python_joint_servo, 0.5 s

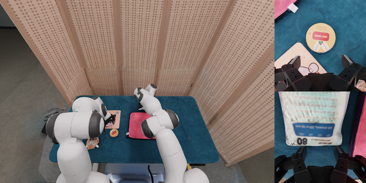R joints 29 56 -21 -76 49 128 37, 724 -16 30, 4 36 -93, -99 10 0, 56. L joints -4 16 9 -135 -24 134 107, 445 245 56, -22 -27 -94, -78 63 0, 85. Camera -78 1 1098, 68 1 -73, 4 -100 2
right.servo_j([0.498, 0.977, -0.366, -1.333, 0.851, 2.236, 0.637])
right.gripper.move(0.056)
left.servo_j([-0.078, 0.273, 0.157, -2.362, -0.412, 2.338, 1.873])
left.gripper.move(0.085)

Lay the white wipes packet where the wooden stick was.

right.servo_j([0.346, 0.992, -0.370, -1.309, 0.847, 2.201, 0.581])
